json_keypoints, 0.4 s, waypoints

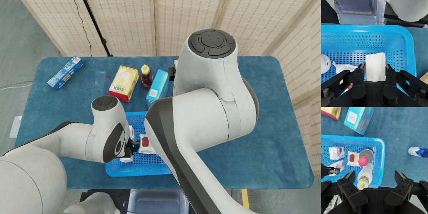R 357 -47 315, 0 1 -100, 21 -98 -1, 85. L 238 161 98, -30 -5 -95, -15 99 0, 37. Camera 170 6 843, 36 4 -93, 11 -99 0
{"right": {"points": [357.7, -47.5, 434.8, 346.1, 4.6, 315.2, 368.6, -97.8, 314.3]}, "left": {"points": [273.8, 166.6, 211.9, 233.4, 189.2, 97.5, 242.2, 132.5, 97.6]}}

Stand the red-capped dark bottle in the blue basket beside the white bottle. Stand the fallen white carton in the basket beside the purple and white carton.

{"right": {"points": [358.0, -46.6, 434.3, 346.3, 5.2, 314.6, 368.7, -97.4, 314.1]}, "left": {"points": [273.3, 168.1, 256.6, 230.7, 199.7, 142.2, 243.3, 123.6, 142.5]}}
